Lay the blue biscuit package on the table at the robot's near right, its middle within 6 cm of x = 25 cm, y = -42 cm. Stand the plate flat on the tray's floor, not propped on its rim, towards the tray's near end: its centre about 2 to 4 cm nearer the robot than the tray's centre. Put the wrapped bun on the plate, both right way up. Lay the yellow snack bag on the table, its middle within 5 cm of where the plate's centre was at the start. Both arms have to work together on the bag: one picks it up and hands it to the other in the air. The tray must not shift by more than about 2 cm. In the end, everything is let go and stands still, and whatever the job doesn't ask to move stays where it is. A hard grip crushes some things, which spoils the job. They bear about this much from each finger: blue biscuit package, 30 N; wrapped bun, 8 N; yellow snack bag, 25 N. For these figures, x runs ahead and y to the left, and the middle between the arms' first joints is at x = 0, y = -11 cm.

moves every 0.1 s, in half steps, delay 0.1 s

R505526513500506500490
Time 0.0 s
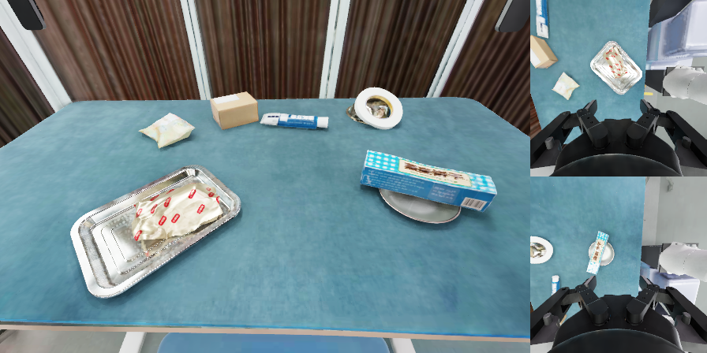C542 R563512309501600495495496400085e556423195 L439510317500600498496498400085e432423200

R511554526502512499490
R511558526500512500492
R515578526498516501500
R517586530498518501500
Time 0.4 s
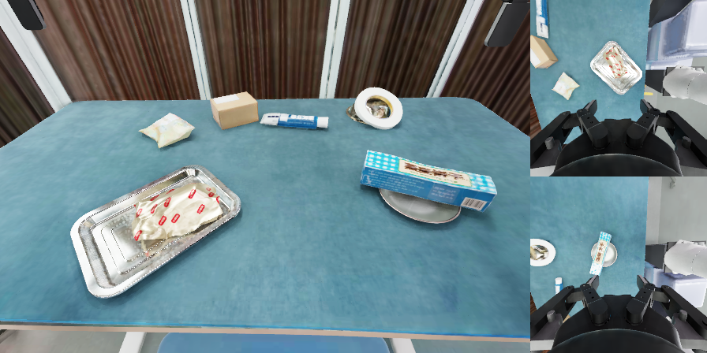C542 R564517313501600497492497400075e556422199 L439510317500600498496498400085e432423200

R519594535500522500500
R515578526498518501500
R515580526498518501500
R515582531500520500500
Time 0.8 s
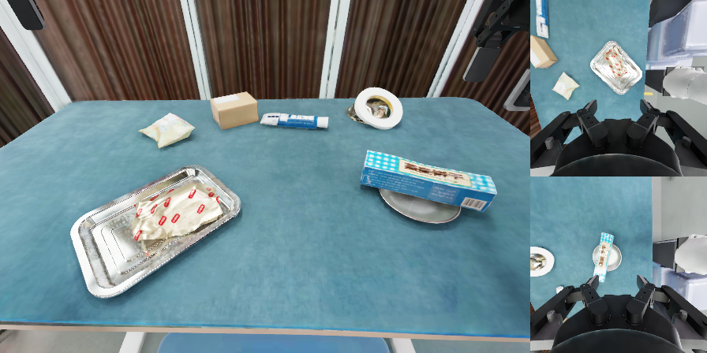C542 R566528318501600498484498401075e557418209 L439510317500600498496498400085e432423200

R517590536501522502500
R513576525500518500500
R513582527498518501500
R512580530498518501500
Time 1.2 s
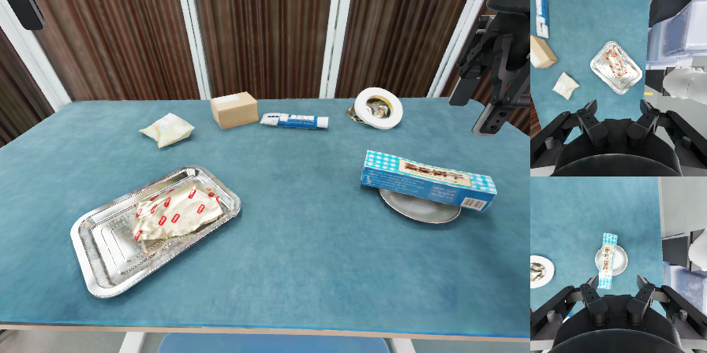C542 R568538323500600499476499403075e557416221 L439510317500600498496498400085e432423200

R513580531500518500500
R512574530500518500500
R509554522498512501500
R507544521498512501500
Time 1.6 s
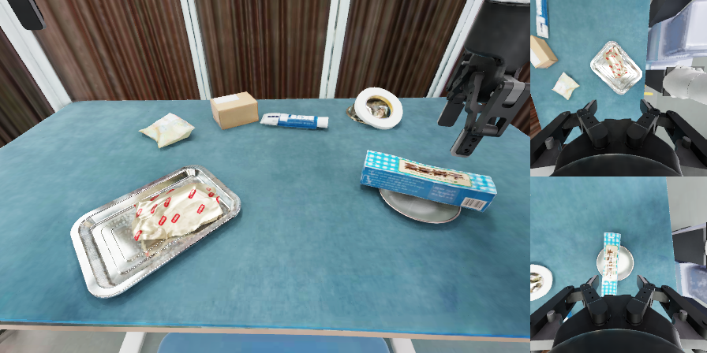C542 R570548326500600500469500405075e559416232 L439510317500600498496498400085e432423200

R507536521498510501500
R506534519500510500500
R505532517500508500500
R504532516498508501500
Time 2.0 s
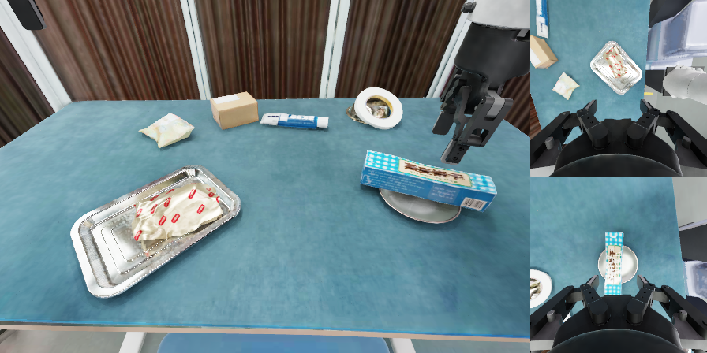C542 R571553329500600500465500406075e560416239 L439510317500600498496498400085e432423200

R503528514498508501500
R503528514498508501500
R503526514500508500500
R505524511500506500500
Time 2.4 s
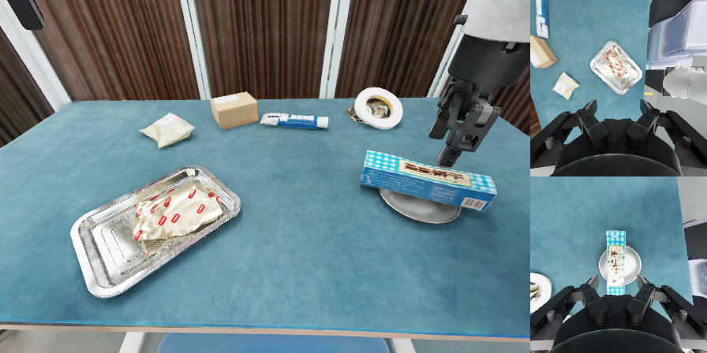C542 R571556330500600500463500407075e560417243 L439510317500600498496498400085e432423200

R503518507
R502514504
R502510504
R501508502
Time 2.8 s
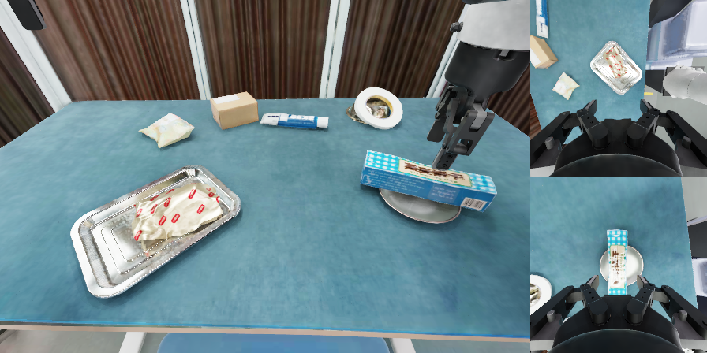C542 R572558331500600500462500408075e561417245 L439510317500600498496498400085e432423200

R501508502
R501508502
R501508502
R499506503
hold
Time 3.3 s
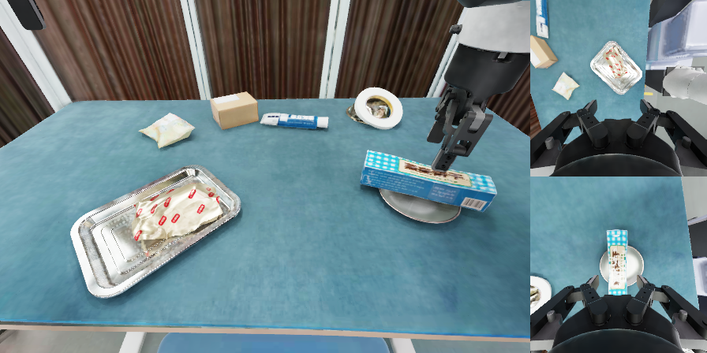C542 R572559331500600500461500408075e561418246 L439510317500600498496498400085e432423200

hold
hold
hold
hold
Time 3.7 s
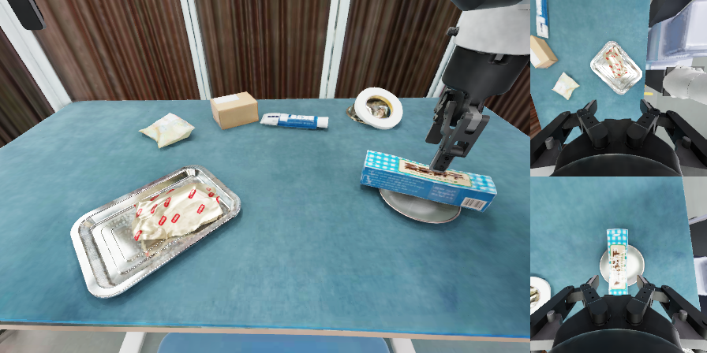C542 R572559332500600500461500408075e561418247 L439510317500600498496498400085e432423200

hold
R501520497500498500500
R500540496500496500500
R500542494
R501550491
R501550491
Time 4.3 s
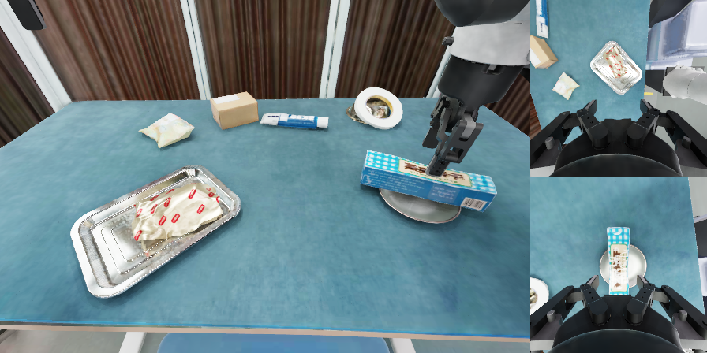C542 R572563332500600500461500408075e561419250 L439510317500600498496498400085e432423200

R501546493
R501534493
R501528493
R502522495
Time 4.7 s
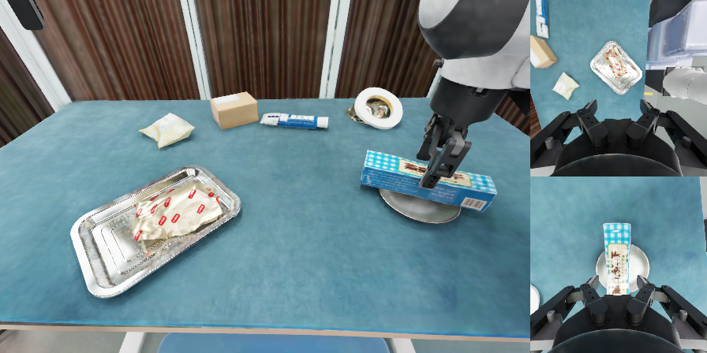C542 R571569332500600500461500408075e562420256 L439510317500600498496498400085e432423200

R502520495
R503520497
R503522497
R503522497
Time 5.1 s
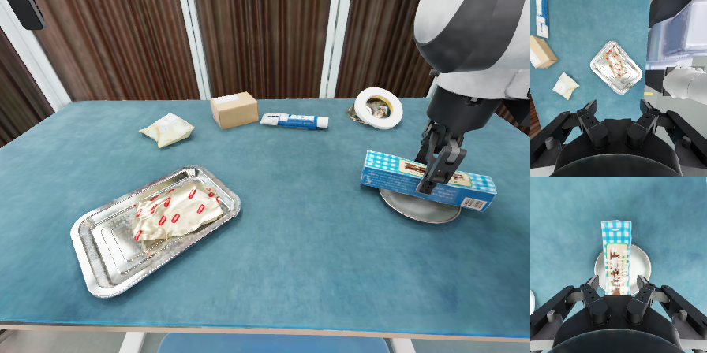C542 R571572331500600500461500408075e563421259 L439510317500600498496498400085e432423200

R503518497
R503512497
R504506498
R504502498500494500466
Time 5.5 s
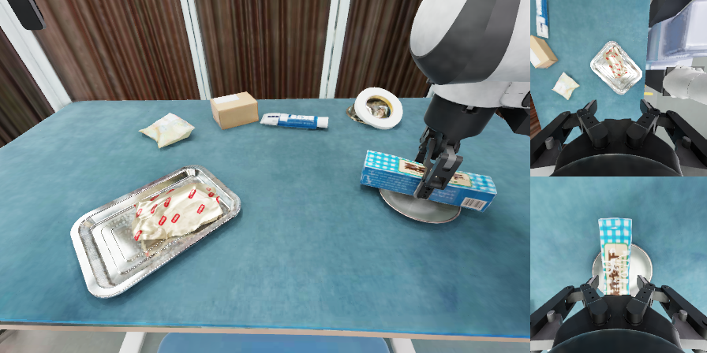C542 R571574331500600500461500408075e563422261 L439510317500600498496498400085e432423200

R504502498500494500466
R504500498500494500469
R504502498500496500478
R504502498500498500487
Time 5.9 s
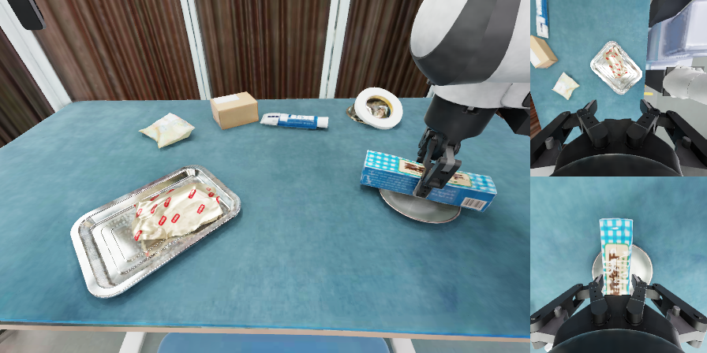C542 R571574331500600500462500407050e563422261 L439510317500600498496498400085e432423200

hold
R501502497
hold
hold
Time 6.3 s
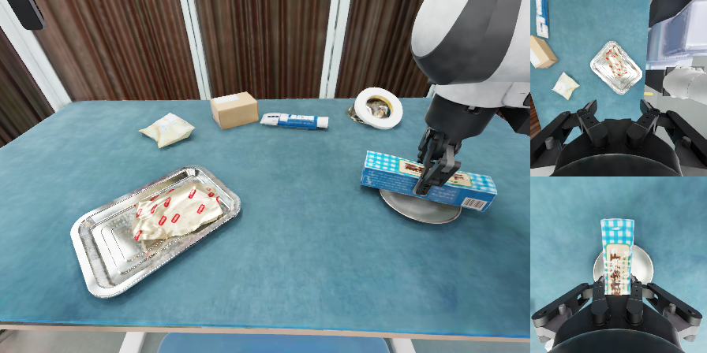C542 R572574331500600500463500407041e563422261 L439510317500600499496499400085e432423200

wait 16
R501472497 L513526501500494500500
R500442496 L527550502500488500500
R500440496 L527552502500488500500
R501430476 L537570500499484498500
R498426453498498501500 L544580501499482498500
R498426432 L550590501499480498500
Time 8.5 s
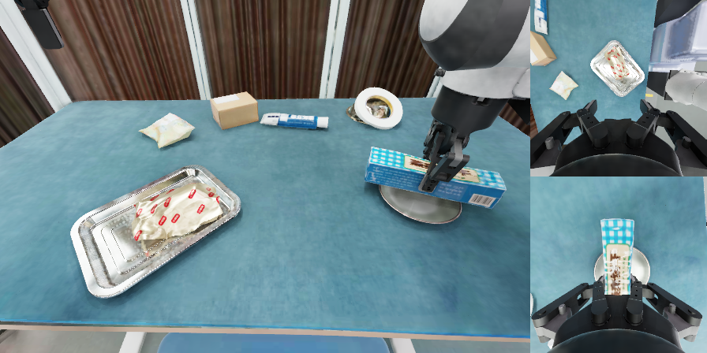C542 R573570330500600499462499407041e563421257 L441516318499600499502499400085e433422203

R498438412496498502500 L554596499499478498500
R500450400497498503500 L556600499499476498500
R500460396497500503500 L554598499499476498500
R500466394497500503500 L552598500498476496500
